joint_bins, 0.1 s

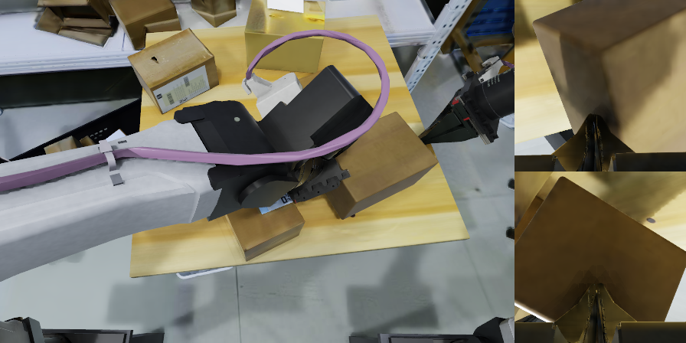R joints -10 108 87 -72 -33 30, 323 -259 126, 5 54 -84, -65 -62 -44, 0. L joints -59 106 84 -31 -12 -74, 253 -104 131, 49 -40 -77, 18 -82 54, 0. Camera 57 -1 548, 44 1 -90, 1 -100 0

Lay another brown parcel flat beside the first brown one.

129 130 125 133 128 129 0 129 129 124 133 129 129 0
